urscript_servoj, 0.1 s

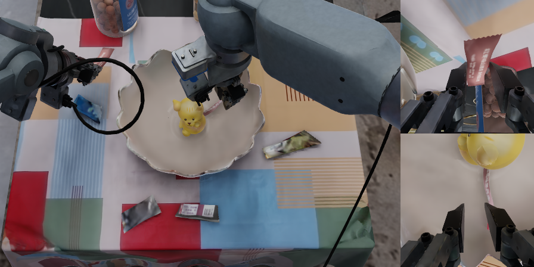R joints 58 77 -100 76 42 -17 -69, 547 -65 77, 4 -4 -100, 89 46 2, 24. L joints 113 50 -63 -94 57 -30 7, 626 198 79, 50 -22 -84, 46 89 4, 24. Camera 149 -1 868, 39 -2 -92, -1 -100 2
servoj([1.0050, 1.3373, -1.7496, 1.3190, 0.7247, -0.2978, -1.2100]) # right
rq_move(195) # right
servoj([1.9797, 0.8750, -1.1051, -1.6409, 0.9911, -0.5193, 0.1220]) # left
rq_move(194) # left

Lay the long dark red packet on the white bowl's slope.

servoj([1.0645, 1.2309, -1.7157, 1.4626, 0.7822, -0.3790, -1.1628]) # right
rq_move(194) # right
servoj([1.8960, 0.9081, -1.1111, -1.6839, 0.9866, -0.6080, 0.1212]) # left
rq_move(255) # left
